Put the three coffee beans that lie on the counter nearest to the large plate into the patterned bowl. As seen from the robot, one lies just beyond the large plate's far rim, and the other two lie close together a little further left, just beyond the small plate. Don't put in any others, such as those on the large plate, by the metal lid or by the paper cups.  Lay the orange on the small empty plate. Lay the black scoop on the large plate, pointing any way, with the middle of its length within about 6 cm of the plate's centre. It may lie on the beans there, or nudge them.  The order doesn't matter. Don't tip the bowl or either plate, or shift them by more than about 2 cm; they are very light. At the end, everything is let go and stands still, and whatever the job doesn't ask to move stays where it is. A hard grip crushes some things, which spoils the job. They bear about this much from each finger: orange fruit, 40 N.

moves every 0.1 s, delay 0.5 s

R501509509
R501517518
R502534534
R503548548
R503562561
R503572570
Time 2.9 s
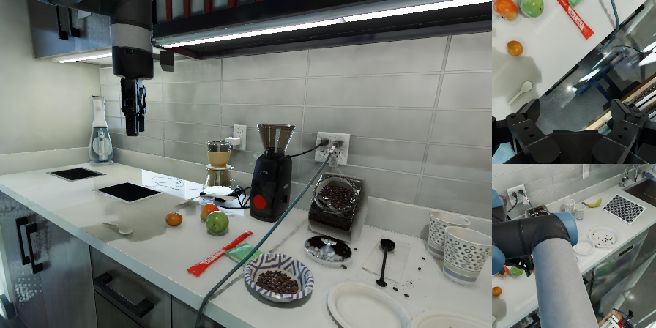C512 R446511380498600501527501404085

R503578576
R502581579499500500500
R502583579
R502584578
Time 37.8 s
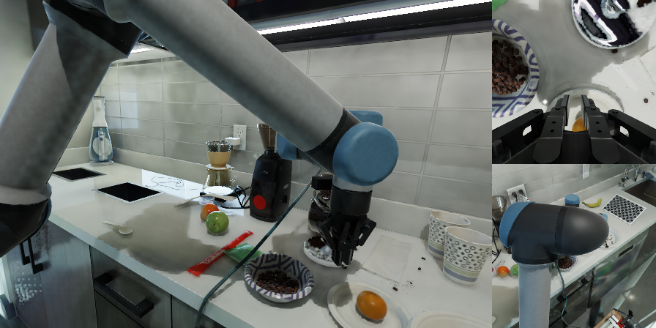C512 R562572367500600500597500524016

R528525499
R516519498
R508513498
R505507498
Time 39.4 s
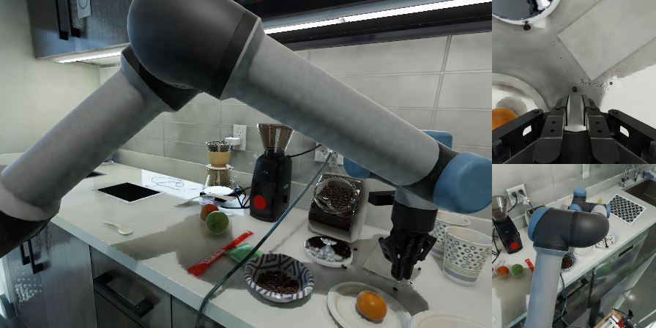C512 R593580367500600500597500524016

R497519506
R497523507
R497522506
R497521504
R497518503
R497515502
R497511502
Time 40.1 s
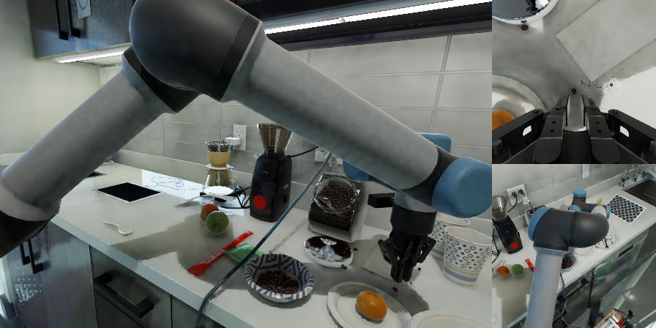C512 R593582368500600500597500524016

R498508502
R498505502
R498503502
R498502502
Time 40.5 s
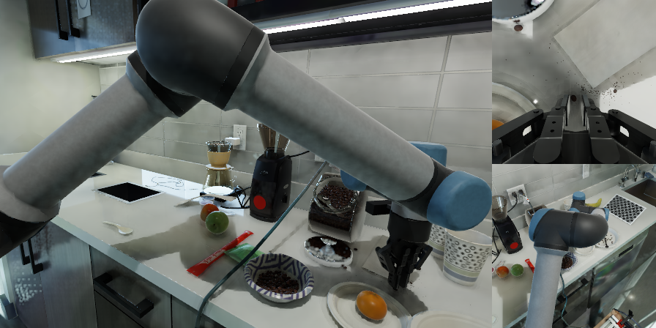C512 R592587369500600500597500524016

R498502502
R498502501
R498502501
R499501500500500500485
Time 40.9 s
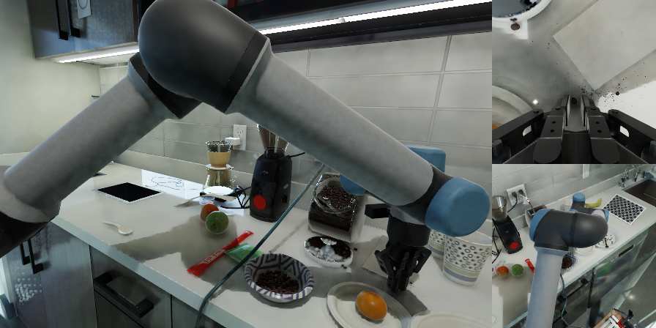C512 R592588369500600500597500524016

R499501500500500500485
R499500500500500500484
hold
R498498499500500500493
R499498499500500500493
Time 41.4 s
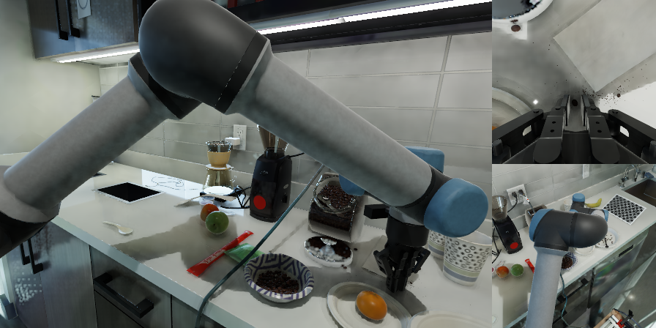C512 R592589369500600500597500524016

R499498499500500501493
R499498499
R499498499
R499498500
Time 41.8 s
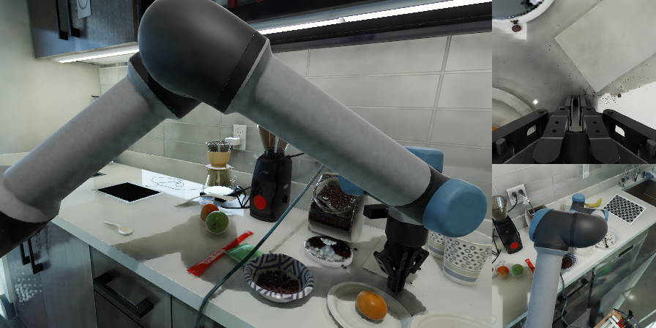C512 R592589369500600500597500524008

hold
hold
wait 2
R501498500
R501498500
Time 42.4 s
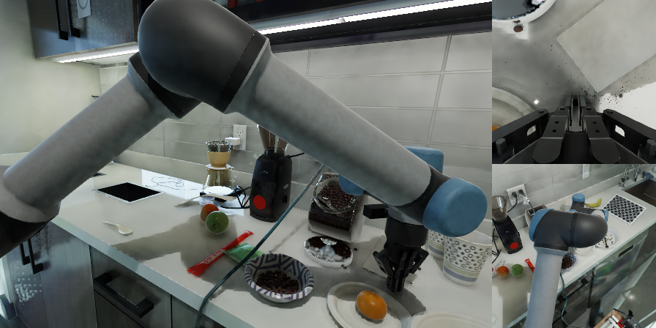C512 R591589369500600500597500524008

R501498500
R501498500
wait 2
R500487499
R500475499
R487456499
R475441498
R448446496
R425457495
R406472494
R395484494
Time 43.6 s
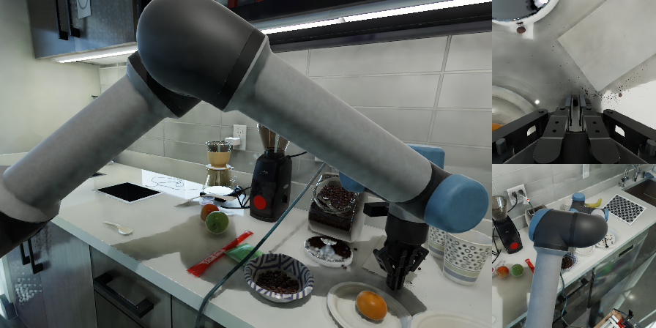C512 R591587369499600500597501524008

R389492494
R387496494
R393502494
R400507494
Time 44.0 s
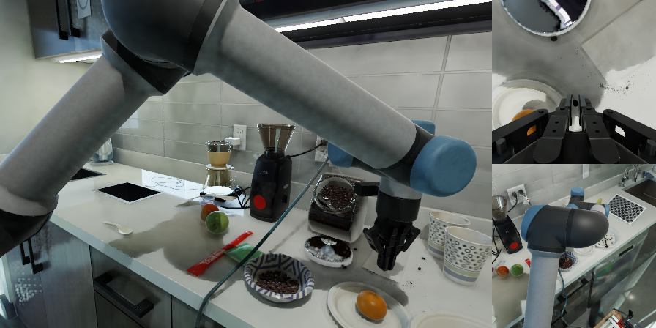C512 R581574368499600500597501524008

R419519495
R435529496
R457532497
R473533499
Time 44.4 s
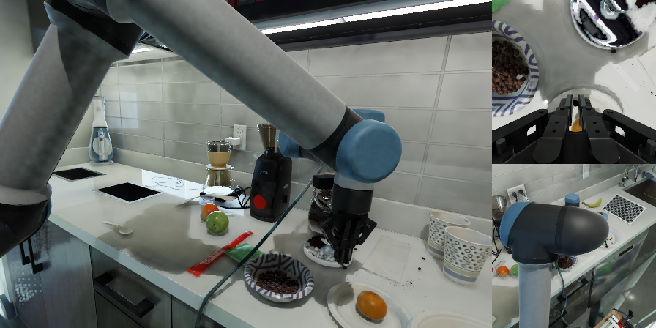C512 R556571367499600500597501524008

R485524499
R492516500
R495510500
R497506500
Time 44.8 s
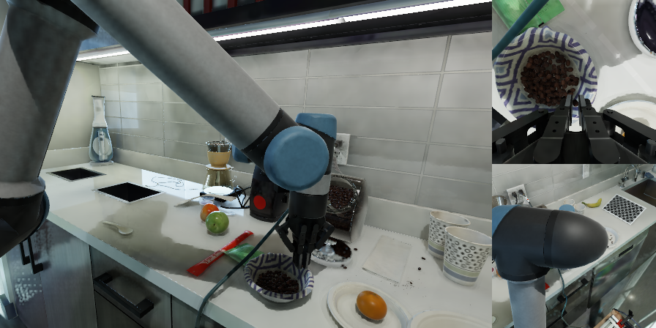C512 R535575366499600500597501524008

R498504500
R498503500
R498502500
R498502500
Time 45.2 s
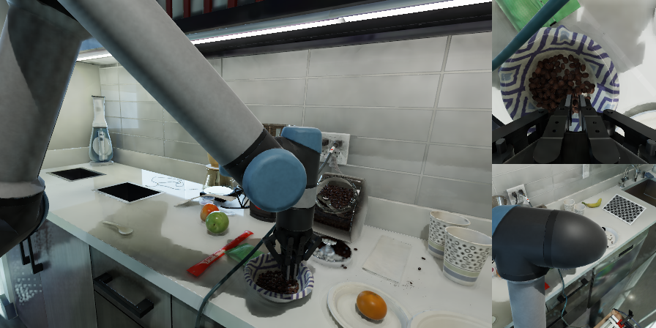C512 R531581366500600500597500524008

hold
hold
hold
hold
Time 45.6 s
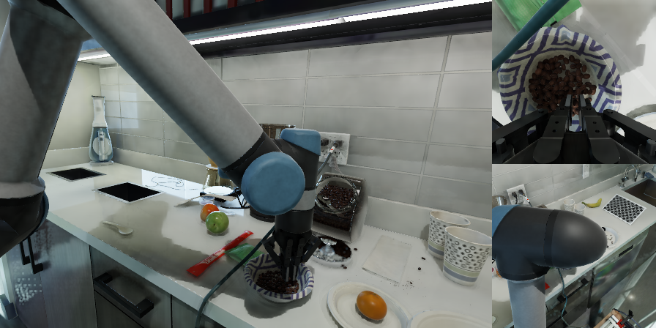C512 R530582366500600500597500524008

hold
R501499500500500499514
R501499500500500499508
R501499500500500500508
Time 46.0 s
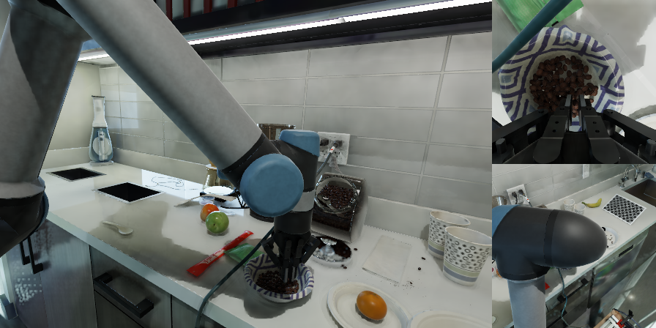C512 R530582366499600500597501524008

R500499499500500500508
hold
hold
hold
hold
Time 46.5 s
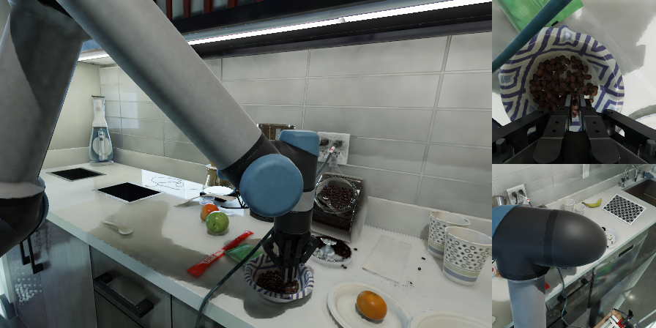C512 R530582366500600500597500524011

hold
hold
hold
hold
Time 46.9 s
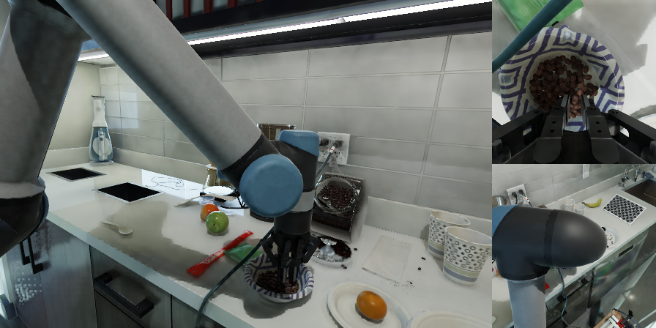C512 R530582366500600500597500524016

hold
R503488500
R505476500
R526467496
R547463493
R572470489500505500500
R590479486500510500500
R602489483500517500500
R609495482500523500500
R612499481500528500500
R613501481500531500500
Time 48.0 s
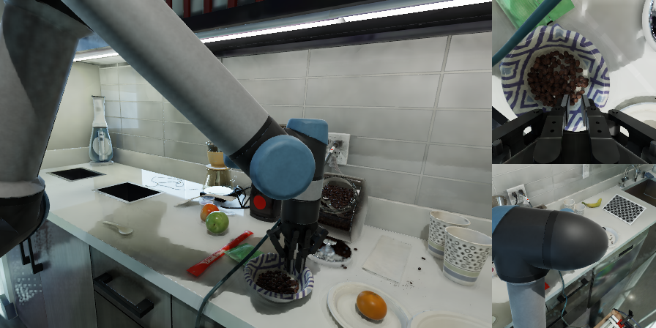C512 R535576365500600500597500523016

R613503481500532500500
R613503481500533500500
R606506482500531500500
R600508483500528501500
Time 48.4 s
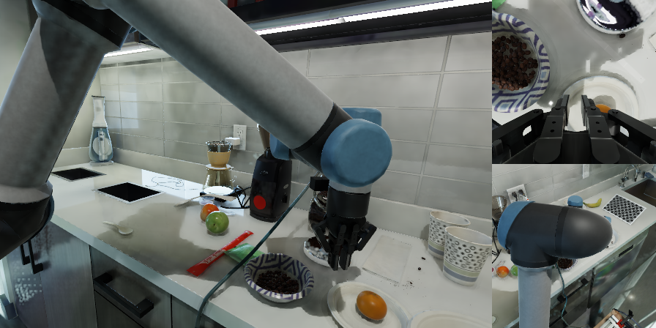C512 R558571361500600500599500512016

R584516486500522501500
R570523488500516501500
R548528492500510500500
R531531495500506500500
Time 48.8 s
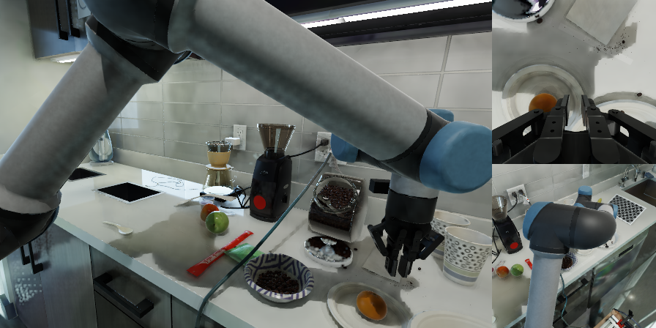C512 R586571356500600500599500485016

R517526497500503500500
R508519499
R504513499
R502509500
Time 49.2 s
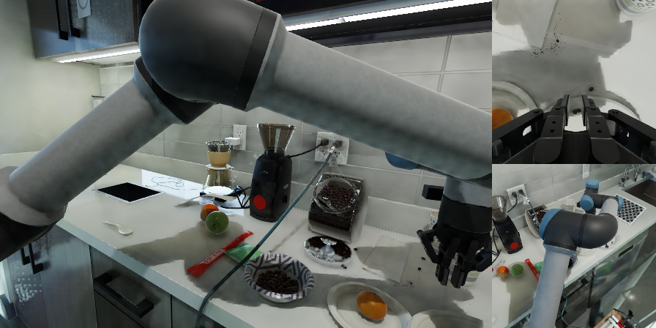C512 R607573353500600500594500466016

R501506500
R501505500
R501504500
R501503500
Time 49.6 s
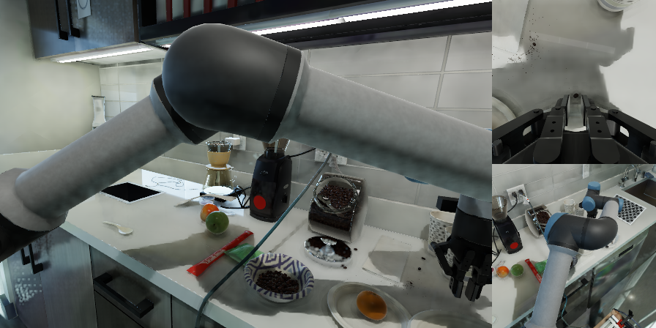C512 R613578352500600500593500463016

R501502500
hold
hold
hold
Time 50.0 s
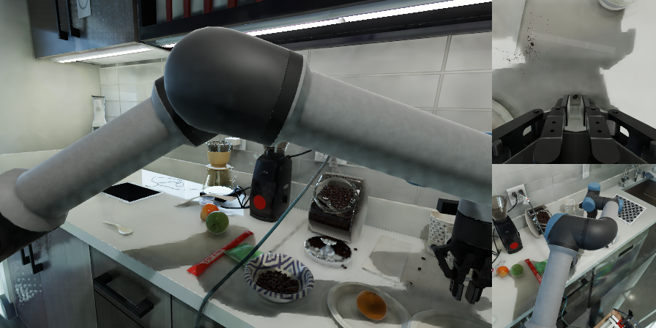C512 R613579351500600500593500463016

hold
R500505501
R500512501
R500516501
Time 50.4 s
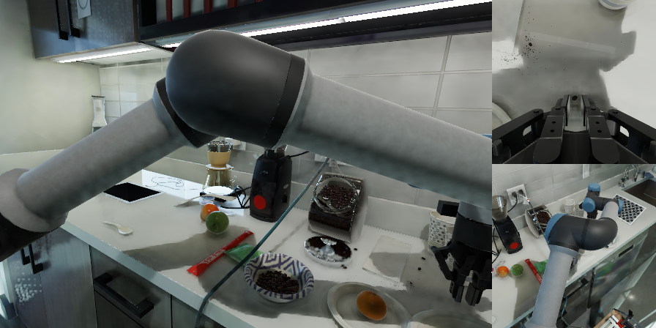C512 R613580351500600500593500463016

R499520501
R499519501
R498517501
R498513501
R498509501
R497506498
R496504495
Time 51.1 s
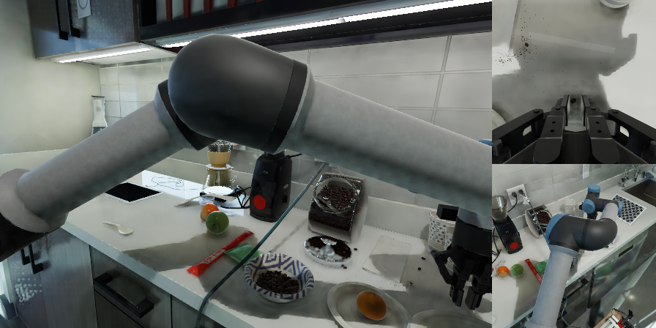C512 R614583351500600500593500463016

R496503496
R497501496
R498501498
R499502499
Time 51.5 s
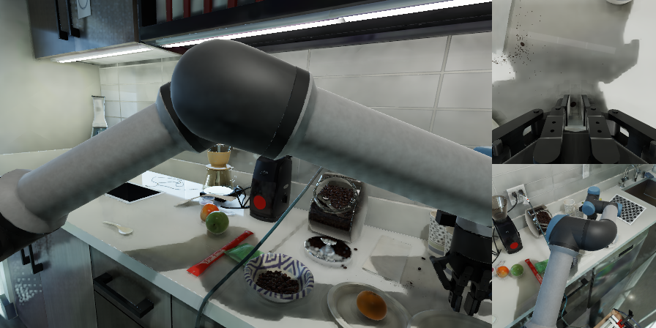C512 R614586351500600500593500463016

R500502499
R500502500
hold
hold
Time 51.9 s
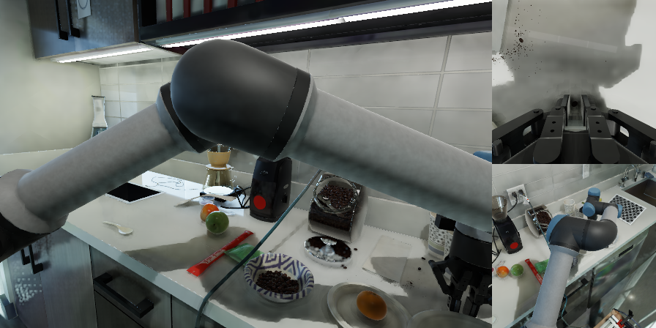C512 R613588351500600500593500463016

hold
hold
hold
hold
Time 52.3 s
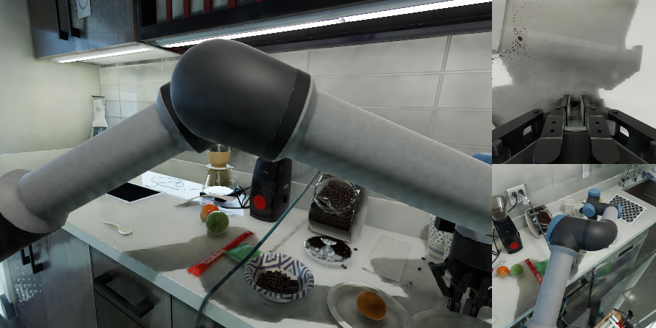C512 R613588350500600500593500463016

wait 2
R500500500500500500485
R500500500500500500485
R500500500500500500485
hold
R500500500500500500493
R500500500500500500492
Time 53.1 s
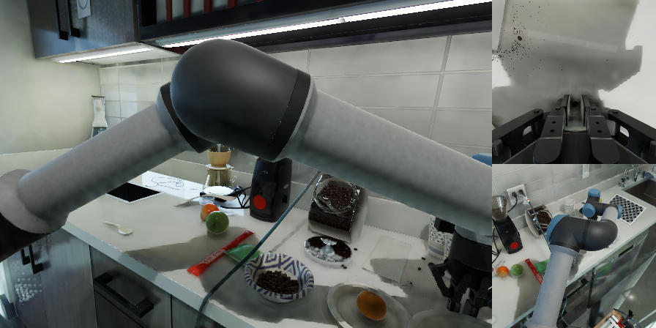C512 R613589350500600500593500463016

R500500500500500500492
hold
hold
hold
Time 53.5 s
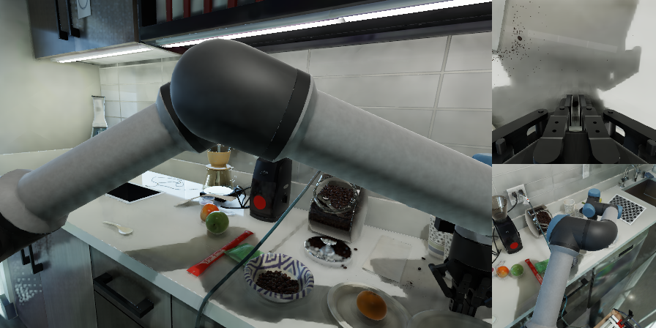C512 R613589350500600500593500463008

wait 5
R500491502
R501482503
R497466507
R492451511500500500494
R469448515500500500494
R447449518500499500494
R423462519500491500494
R406474519500483500494
R395485518500470499500
R389492517500461499500
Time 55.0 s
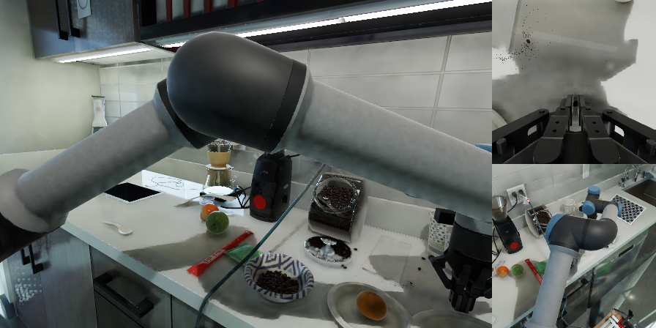C512 R612583352499600500593501463007

R386495517500454499500
R500500500500500500500
R500500500500500500499
R521500497500509500499
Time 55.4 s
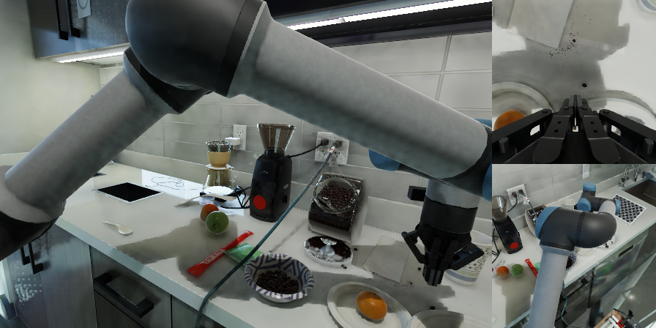C512 R596573356499600500595501469001

R517501497500508500499
R509501498500504500499
R505501499
R503501499
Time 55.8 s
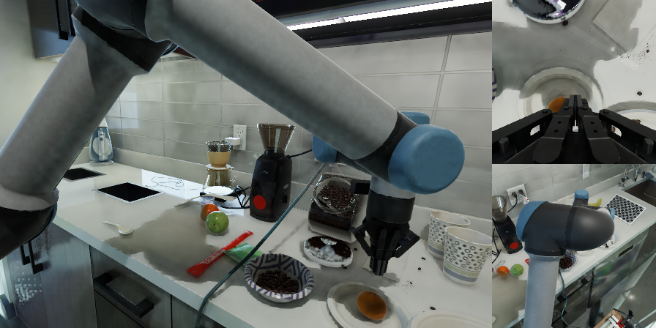C512 R574572359499600500600501496001

R502501499
hold
hold
hold
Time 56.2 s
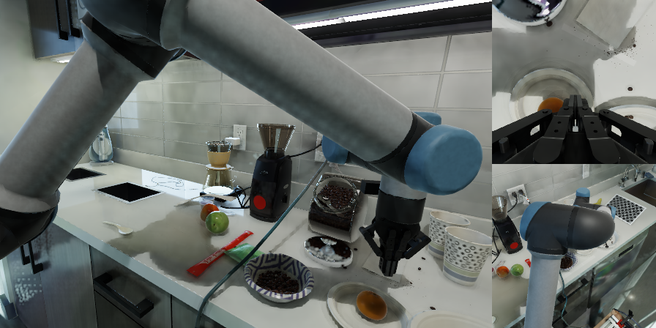C512 R579572359500600500599500489001

hold
hold
hold
R511501498500500500515
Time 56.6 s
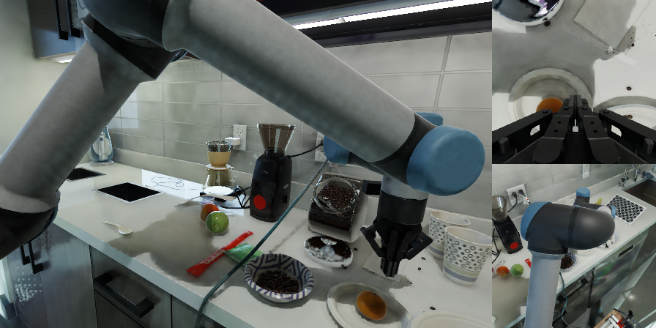C512 R579572359500600500599500489001

R522503496500500500515
R540507493500501500515
R554511491500501500515
R558515490
R558518490
R548519491
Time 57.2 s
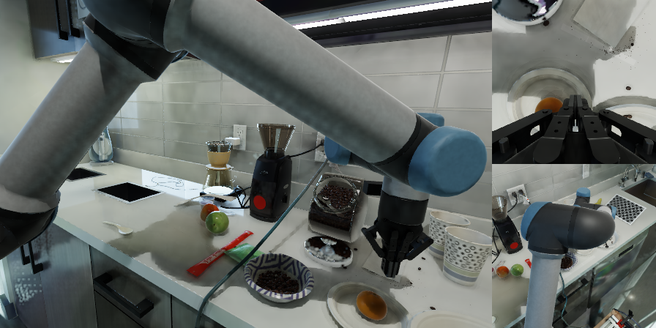C512 R580572358499600500599501489001

R539519493
R526514495
R516509497
R508505498
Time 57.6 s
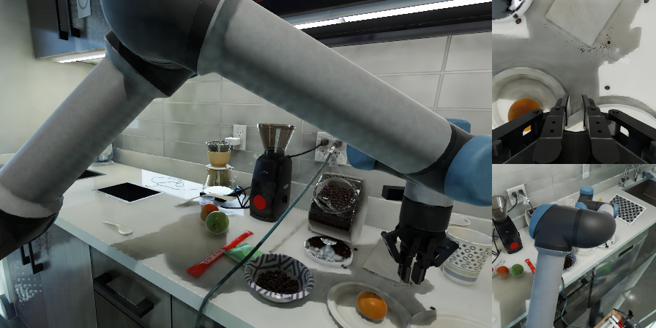C512 R591575356499600500599501488016

R504503499
R501501500
hold
hold
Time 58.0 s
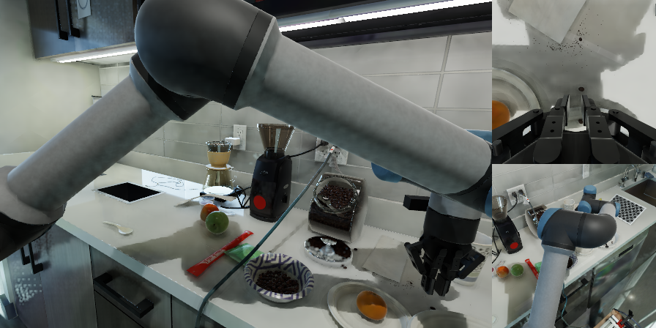C512 R601579355499600500599501487016

hold
hold
hold
hold
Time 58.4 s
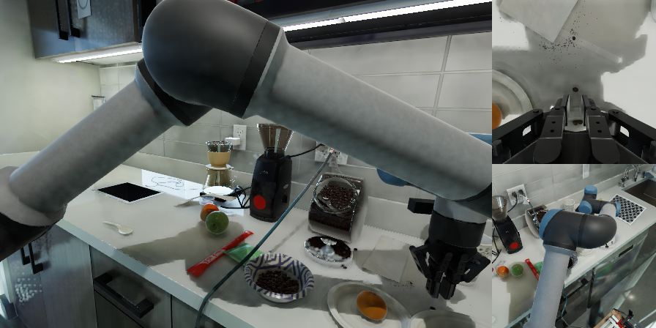C512 R603580354499600500599501488016

R500498501
R501498501
R501498501
R501498500
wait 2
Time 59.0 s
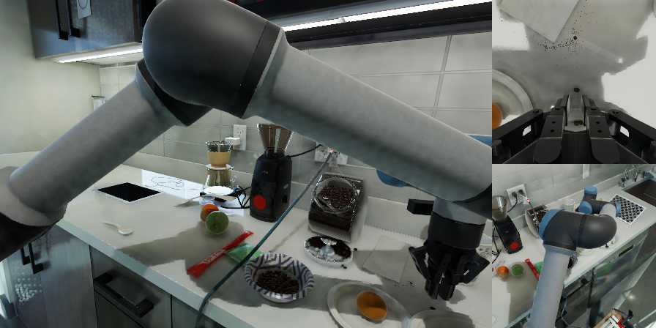C512 R603580354499600500599501488016

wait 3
R501507502
R502513505
R502519506
R501524506
R501525505
R500524503
R499522502
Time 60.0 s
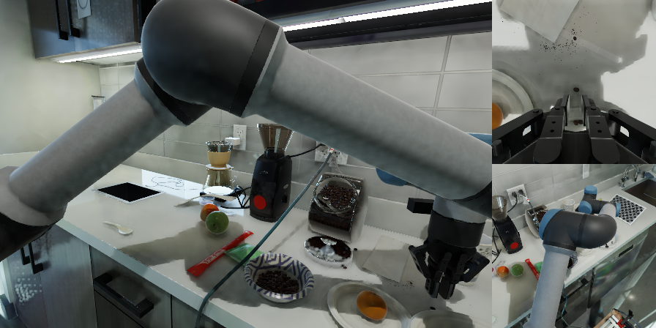C512 R603580354500600500599500488016

R498520501
R498516501
R497513500
R497511500
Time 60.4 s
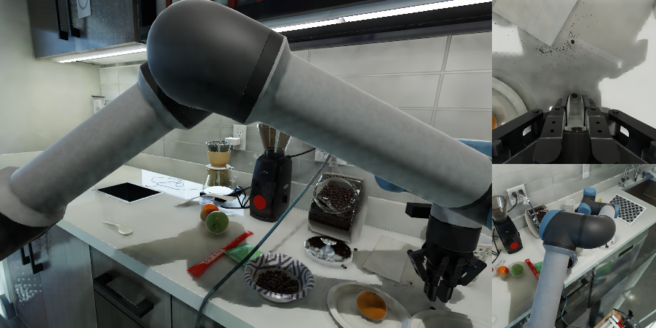C512 R604583356500600500599500488016

R497509500
R497509500
R497508500
R497508500
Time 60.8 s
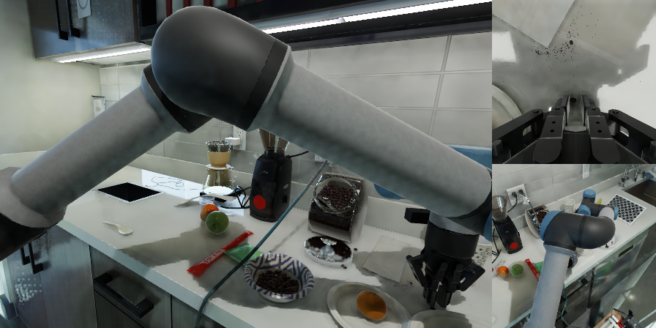C512 R604586356501600500599499488016

R498506500
R499504500500500500484
R500501500500500500484
R500499500500500500484
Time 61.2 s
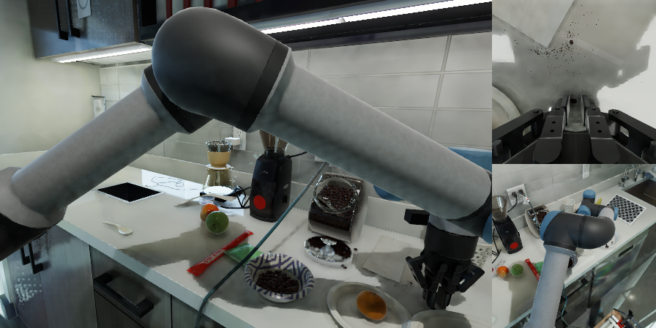C512 R604587356500600500599500488016

R500499500
R497497500500500500492
R497497500500500500491
R497497500500500500491
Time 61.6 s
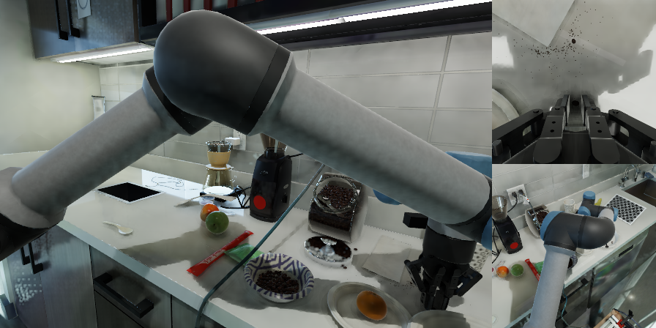C512 R603589356500600500599500488016

R497497500
R498497500
R498497500
R499497500
R499497500
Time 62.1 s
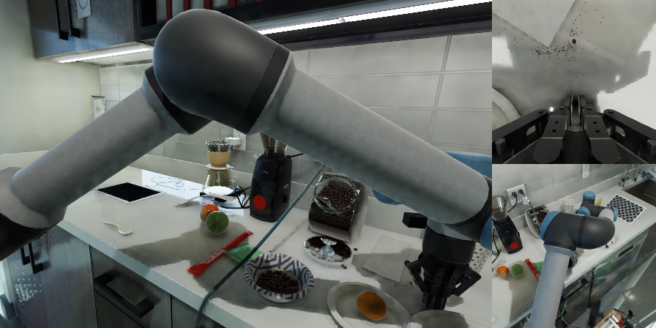C512 R603589356500600500599500488009

R499497500
R499497500
R499497500
R499497500
R499497500
R499497500
R499497500
R499484500
R498472500
R486454502
R475437503
R450441507500497499492
R428450510500494499492
R409465512500486499492
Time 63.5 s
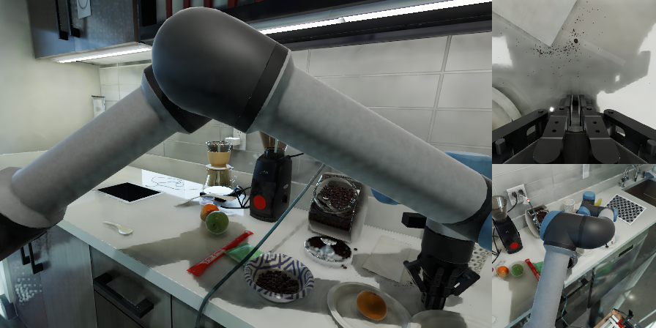C512 R602589356499600500599501488009

R398477514500478499492
R392485514500471499492
R389489515500466499492
R388491515500465499492
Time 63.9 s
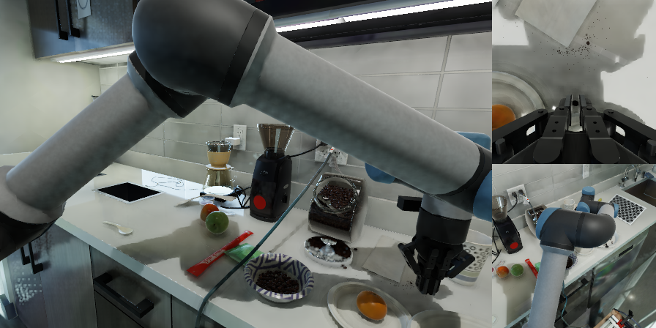C512 R596578357499600500599501488009

R389492515500466499492
R396498513500473499492
R403503512500480499492
R422514510500488499492
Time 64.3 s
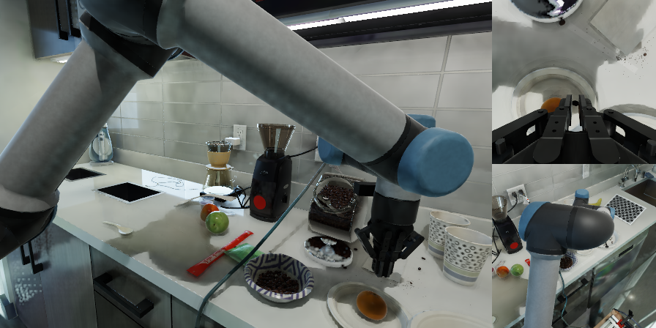C512 R573573360499600500600501504009

R439523508500493499492
R461526505500496499492
R477527503
R489519501
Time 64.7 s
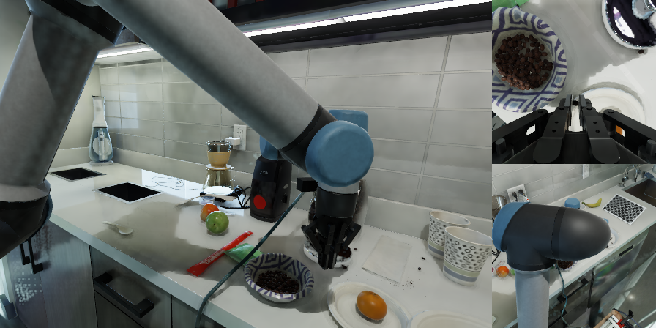C512 R546572364499600500595501531009

R495512501
R499505500
hold
hold
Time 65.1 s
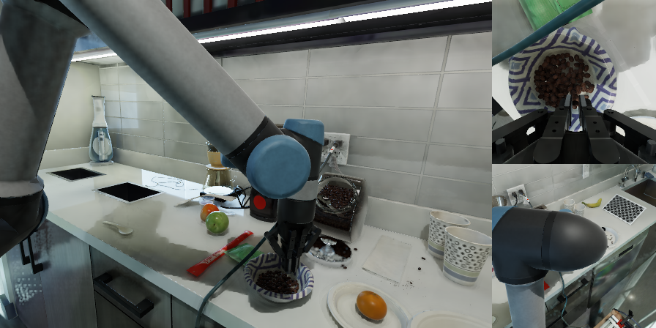C512 R530578366499600500592501538009

hold
R501498500
hold
hold
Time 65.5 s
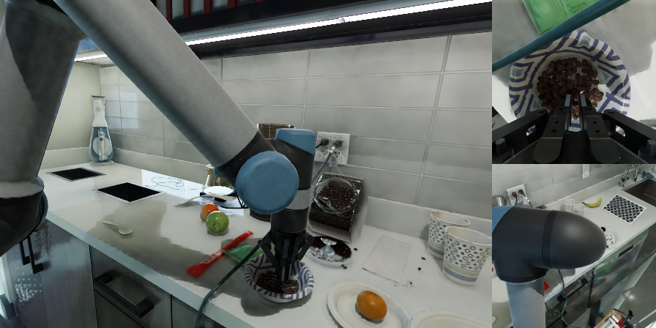C512 R528582366499600500592501539009

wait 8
R500500500500500500514
R500500500500500500512
R500500500500500500512
R500500500500500500512
R500500500500500500505
